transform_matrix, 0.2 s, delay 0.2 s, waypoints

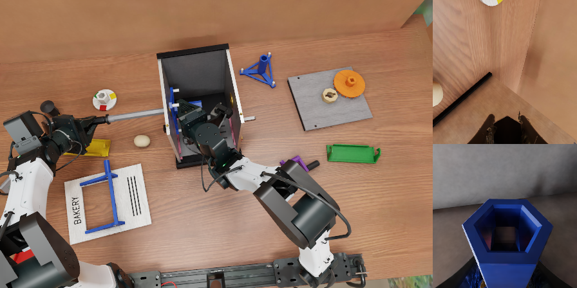R 450 58 160, 87 46 -18, -20 -1 -98, 29. L 432 302 158, 69 -45 -57, 66 6 75, 18. Camera 54 -9 947, 34 -2 -94, -9 -100 -1
right matrix: 0.457 -0.199 0.867 0.450 -0.886 -0.010 0.464 0.058 -0.084 -0.980 -0.181 0.160; gripper: 0.029
left matrix: 0.303 0.655 0.692 0.432 0.892 0.061 -0.449 0.302 -0.336 0.753 -0.566 0.158; gripper: 0.018

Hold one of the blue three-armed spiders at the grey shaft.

right matrix: 0.472 -0.190 0.861 0.450 -0.878 -0.005 0.480 0.058 -0.087 -0.982 -0.169 0.162; gripper: 0.021
left matrix: 0.292 0.653 0.699 0.433 0.898 0.064 -0.435 0.304 -0.329 0.755 -0.567 0.157; gripper: 0.011
